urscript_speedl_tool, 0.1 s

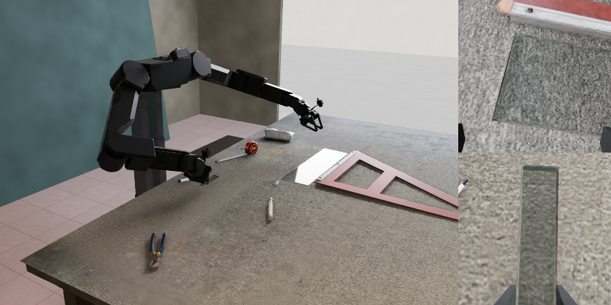R -102 763 1744, 28 75 60, 89 3 -46, 23. L 444 672 2197, 61 68 -42, -46 -13 -88, 86. Camera 791, 0 34 94, 100 0 0

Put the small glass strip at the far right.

speedl(in_tool([-0.018, -0.005, 0.017, -0.01, -0.02, 0.03]), a=5) # right
rq_move(224) # right
speedl(in_tool([0.000, 0.000, 0.000, 0.00, 0.00, 0.00]), a=5) # left
rq_move(37) # left
